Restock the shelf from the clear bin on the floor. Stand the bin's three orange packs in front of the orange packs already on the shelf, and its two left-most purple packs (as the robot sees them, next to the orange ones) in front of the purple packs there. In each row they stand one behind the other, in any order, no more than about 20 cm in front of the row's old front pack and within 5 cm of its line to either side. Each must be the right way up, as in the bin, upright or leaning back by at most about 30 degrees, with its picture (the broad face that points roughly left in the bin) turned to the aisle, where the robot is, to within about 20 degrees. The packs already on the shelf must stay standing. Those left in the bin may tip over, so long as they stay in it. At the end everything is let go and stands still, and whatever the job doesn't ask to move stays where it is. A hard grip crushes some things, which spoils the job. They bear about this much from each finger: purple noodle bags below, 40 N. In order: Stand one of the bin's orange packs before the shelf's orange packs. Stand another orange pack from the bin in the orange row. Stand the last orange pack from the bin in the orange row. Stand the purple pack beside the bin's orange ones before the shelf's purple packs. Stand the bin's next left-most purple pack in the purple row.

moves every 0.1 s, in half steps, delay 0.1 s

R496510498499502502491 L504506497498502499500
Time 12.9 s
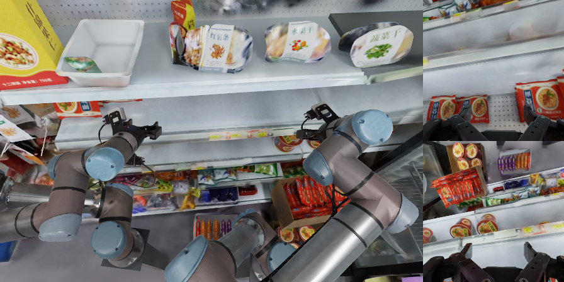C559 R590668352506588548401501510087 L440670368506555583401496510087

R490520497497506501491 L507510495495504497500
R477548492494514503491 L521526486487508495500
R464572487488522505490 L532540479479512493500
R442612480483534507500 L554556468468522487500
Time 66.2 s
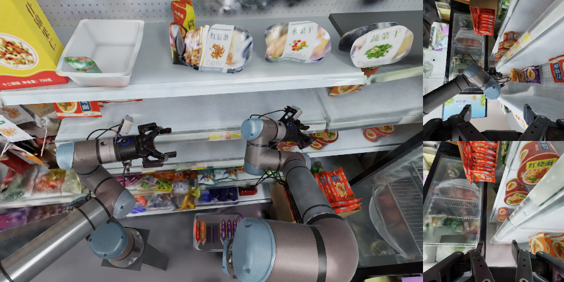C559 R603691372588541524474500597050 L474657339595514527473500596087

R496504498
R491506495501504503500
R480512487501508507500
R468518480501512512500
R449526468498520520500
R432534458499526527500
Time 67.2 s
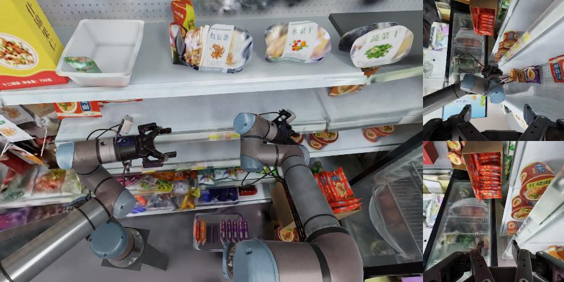C559 R589700365581558508492498600050 L474657339595514527473500596087

R336634409504562559500
R334658415508562557500
R341680428512560554500
R346696440516558550500
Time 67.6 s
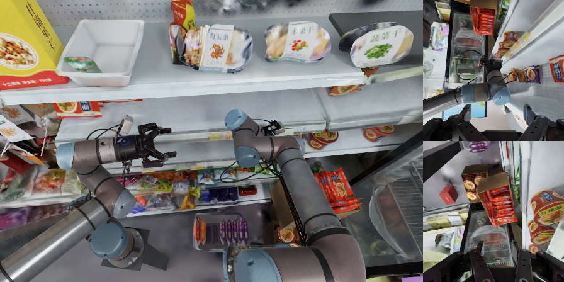C559 R570716354564576492517496598050 L474657339595514527473500596087

R353708448518554546500
R357714457519552544500
R362718462520550543500
R363720463520550543500
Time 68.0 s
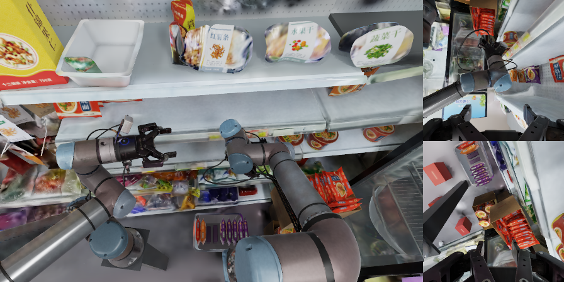C559 R553742348545588486540494592050 L474657339595514527473500596087

R365720463521550541500
R367720464523548542500
R368722463522548539500
R372722460522548539500
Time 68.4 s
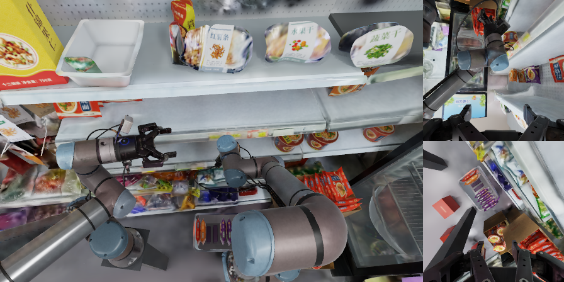C559 R536768345527596487559495581050 L474657339595514527473500596087

R380724453520548534500
R386726445518548530500
R401728435516548525500
R410728426515548519500
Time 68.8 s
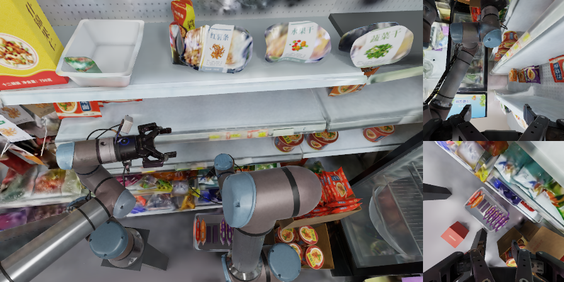C559 R522796340511599492574497567050 L474657339595514527473500596087

R422730417511548513500
R429732412510548510500
R436732408508548507500
R439734406508548507500
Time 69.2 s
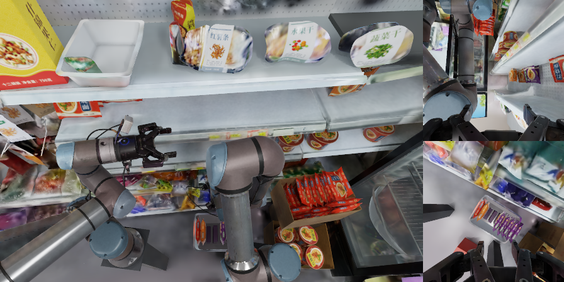C559 R512823331504600495586499551050 L474657339595514527473500596087

R440736409507548504500
R441738411507548504500
R441742425505546503500
R439744435505546503500
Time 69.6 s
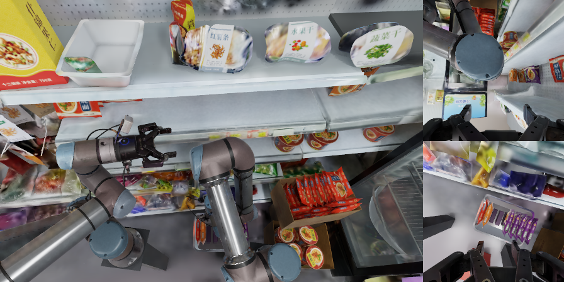C559 R505851321501600498595499532050 L474657339595514527473500596087

R438746460504542502500
R436748479504540502500
R434748501502536501500
R433748518502534501500
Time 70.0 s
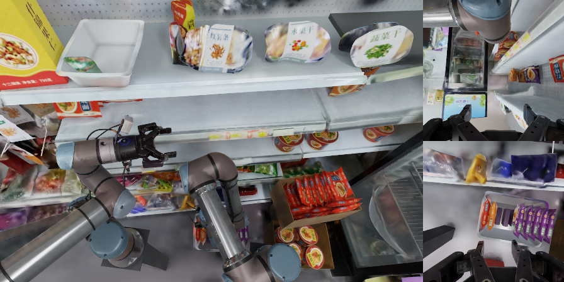C559 R497881317500600500599500515050 L474657339595514527473500596087

R447742531500530500500
R459734537500526500500
R486706538500518500500
R510678537500512500500
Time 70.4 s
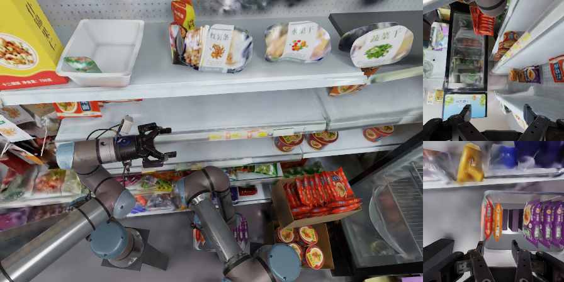C559 R491909321500600500600500503050 L474657339595514527473500596087

R521636529500506500500
R526600523
R520564513
R514538508
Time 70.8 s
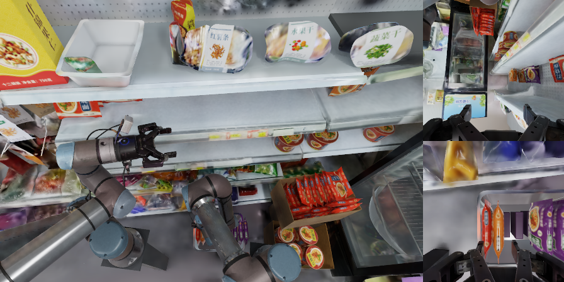C559 R493925325500600500600500501050 L474657339595514527473500596087

R508522502
R504512500
R503506499
hold
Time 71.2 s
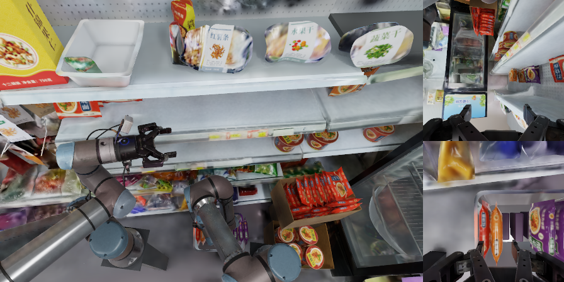C559 R494928325500600500600500501050 L474657339595514527473500596087

hold
hold
hold
hold
hold
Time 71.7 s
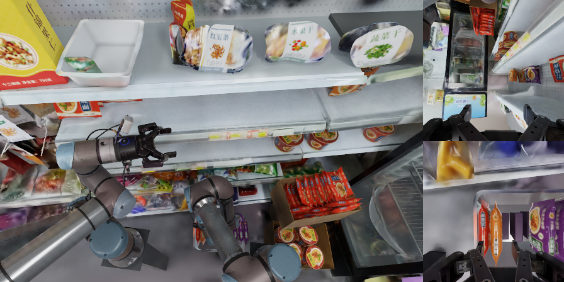C559 R494928325500600500600500501050 L474657339595514527473500596087

hold
R498498504
hold
hold
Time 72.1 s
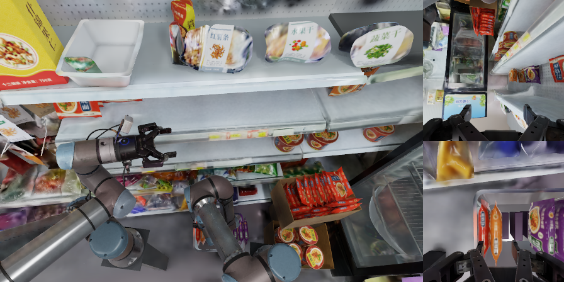C559 R494927325500600500600500501050 L474657339595514527473500596087

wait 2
R499508502
R501516503
R503540506
R508562507
R511586508
R512602511
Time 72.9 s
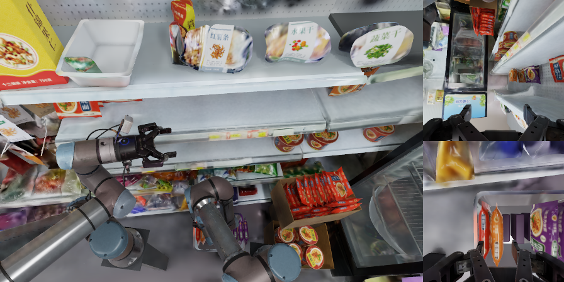C559 R494932327499600501600501501050 L474657339595514527473500596087

R512600507
R510594503
R512580499
R514570496499498502500
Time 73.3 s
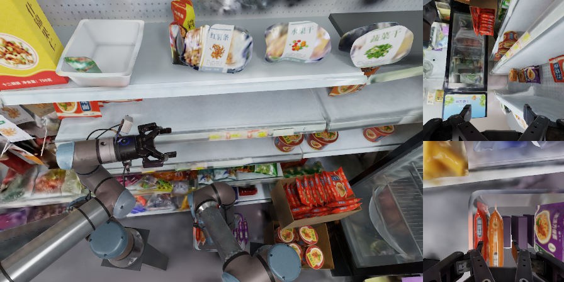C559 R495944328499600501600501501050 L474657339595514527473500596087

R515560494498498508500
R517554493498500512500
R515550492498500517500
R515548494498500520500
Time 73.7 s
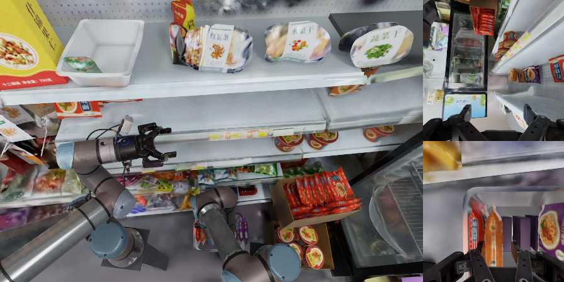C559 R496950328496600500600504502050 L474657339595514527473500596087

R512544495499500518500
R512540495499500518500
R510528494500500513460
R507518495500500509460
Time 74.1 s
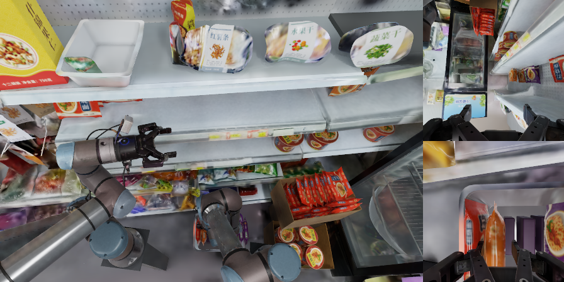C559 R497955328489599500599511502051 L474657339595514527473500596087

R506508494500500504460
R503502495
R498492495499500497460
R495484493499500493461
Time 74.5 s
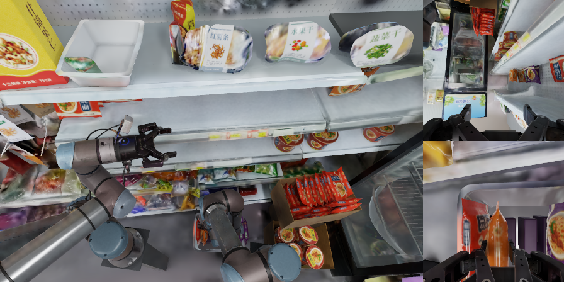C559 R498956328487599501599513502038 L474657339595514527473500596087

R486458492498500483461
R478434495498500474462
R479394484500500475490
R484360475500500479490
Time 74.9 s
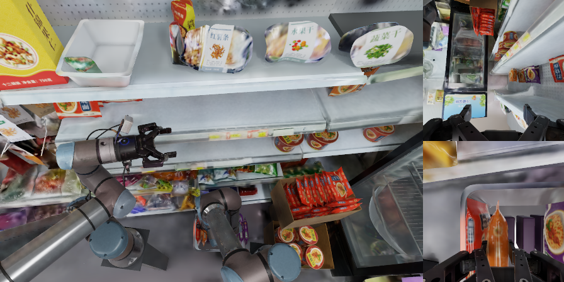C559 R496951328494600500600506502038 L474657339595514527473500596087

R491334466500500487490
R499318461500502491490
R500330462
R504344463
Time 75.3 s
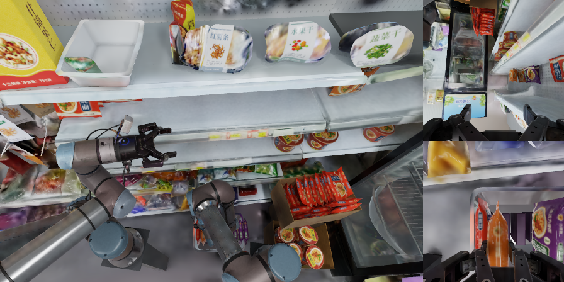C559 R495931324500600500600500502038 L474657339595514527473500596087

R505380471
R503408477
R501442485
R501466489
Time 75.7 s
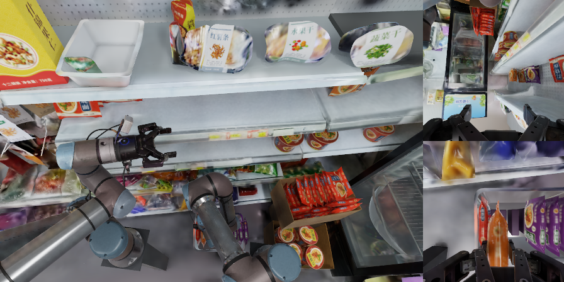C559 R495917321500600500600500501038 L474657339595514527473500596087

R501482494
R502492496
R501496498
hold
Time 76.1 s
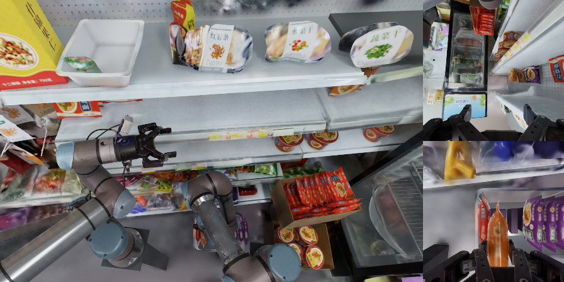C559 R495915320500600500600500501038 L474657339595514527473500596087

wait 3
R498490499
R498480499
R495450497500498500490
R494424494500496500490
R503382486500486500490
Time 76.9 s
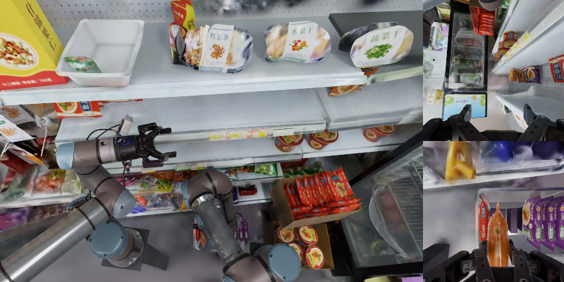C559 R495911320501600500600499501038 L474657339595514527473500596087

R513348475500476500490
R526314469500464500490
R535290464500456500490
R543276480502450501490
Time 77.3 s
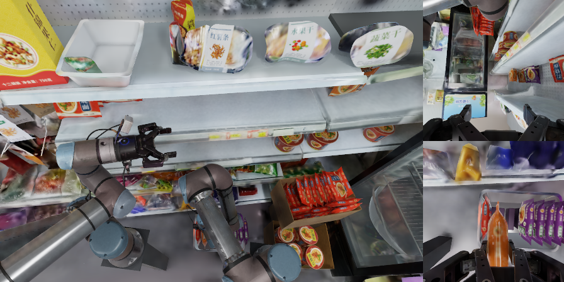C559 R497892317501600500599499512038 L474657339595514527473500596087

R548266496503446504490
R552264521503444504490
R553264540504442505490
R554268559504440505490
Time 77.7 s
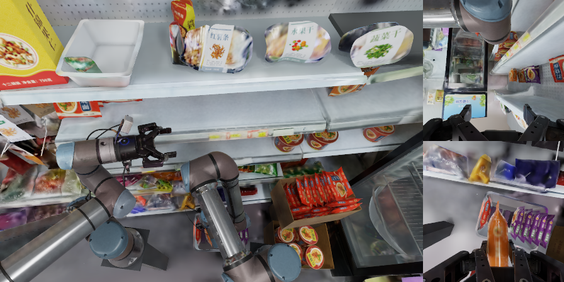C559 R502864318499600501594500534038 L474657339595514527473500596087

R555272571505440503490
R556274578505440503490
R556276582507440504490
R557276583506440506490
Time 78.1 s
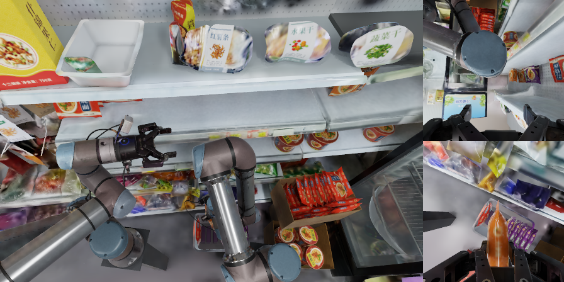C559 R509837327498600503583500556038 L474657339595514527473500596087

R557276583507440508490
R560274578508440511490
R561272572509440516490
R564270558512442525490
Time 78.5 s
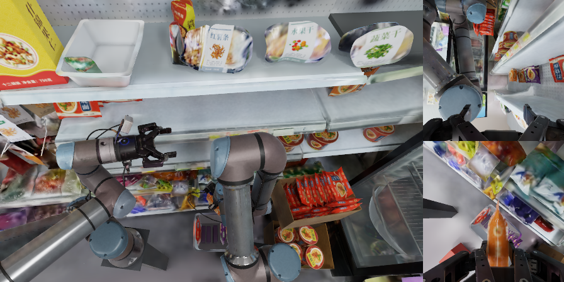C559 R515809337493600505566501575038 L474657339595514527473500596087

R567268545512444532490
R569270533515448540490
R570272522515450544490
R568276514516452547490
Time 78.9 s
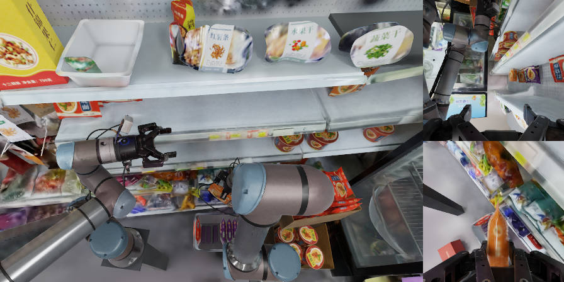C559 R524782343478597506546505588038 L474657339595514527473500596087

R568280509516454550490
R566282508515456551490
R565280506515456551490
R567274507516456554490 L506506501
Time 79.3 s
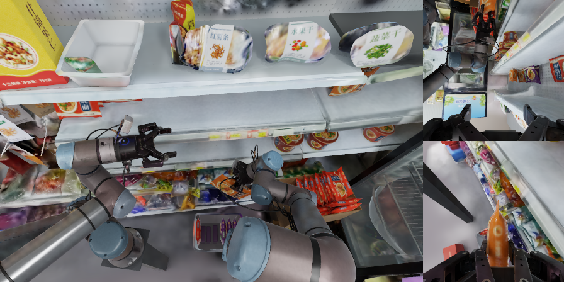C559 R532756344458590504527508596038 L474657339595514527473500596087

R568268505515456556490 L513512500
R568262505515456556490 L531530501500504496500
R568256505516456559490 L550544500500506491500
R563252505514460558490 L574566501502508488500
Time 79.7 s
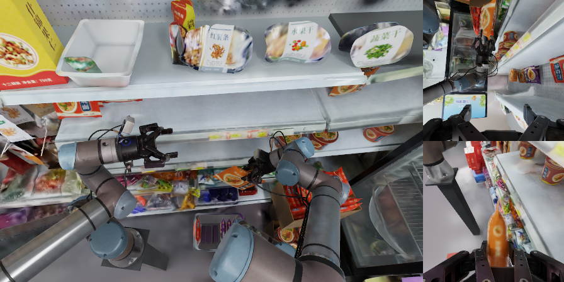C559 R540729345438578499506506600038 L476659340596513527473500596087

R556250505512462559490 L593582500503510486500
R541256504509472555490 L608594502502512483500
R528264504504478552490 L618602500503514481500
R517292502501486544490 L632610501504516480500
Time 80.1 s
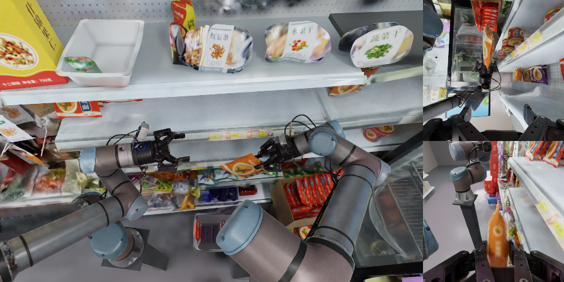C559 R546700346422562491490502600038 L488668340597506522477500597087

R508318502500490538490 L643614500504516480500
R505360503498494529490 L665600505503514481490
R504396502498496521490 L684586509502512483490
R502434501500498513490 L680556511502508488481
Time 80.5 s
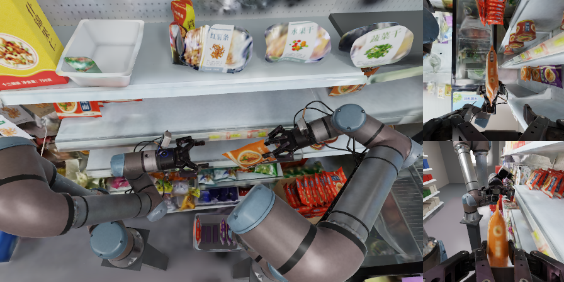C559 R547679346414550488486500599038 L506681341599498516484500599087

R502462501500500509490 L672534514502506492481
R502480501 L637518512500504496487
R501490503 L606506510501502498489
R503494504 L565502506501500498460
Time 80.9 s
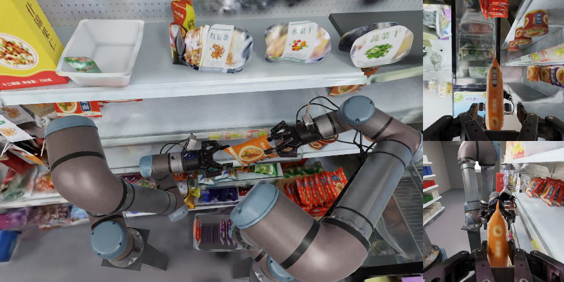C559 R547675345413547487486500599038 L525685343599495514486500599067

R505498503 L535500503500500500460
R505498503 L515500501500500500460
R504500502 L506500501500500500460
L503500499500500500460
